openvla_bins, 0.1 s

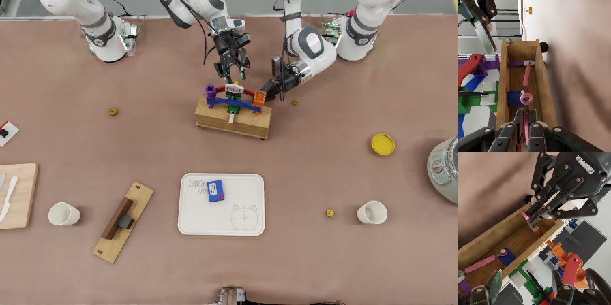R 28 -265 1053, 29 96 -1, 73 -23 -64, 60. L 104 -199 1105, -84 54 -2, 14 26 96, 8. Camera 1050, -2 -33 -94

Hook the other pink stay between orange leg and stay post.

128 128 128 128 128 128 181 128 128 128 128 128 128 0
